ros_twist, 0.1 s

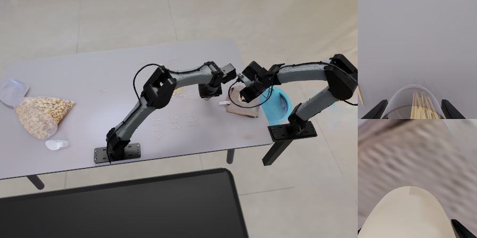R 203 -229 33, 30 15 -94, 50 -87 2, 51. L 238 -44 42, 35 -1 -94, -1 -100 1, 38. Camera -468 199 1037, 50 -7 -86, -14 -99 0

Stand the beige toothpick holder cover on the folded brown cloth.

right_twist: {linear: {x: 0.000, y: 0.000, z: 0.000}, angular: {x: 0.00, y: 0.00, z: 0.00}}
right_gripper: {position: 0.040}
left_twist: {linear: {x: 0.000, y: 0.000, z: 0.000}, angular: {x: 0.00, y: 0.00, z: 0.00}}
left_gripper: {position: 0.028}
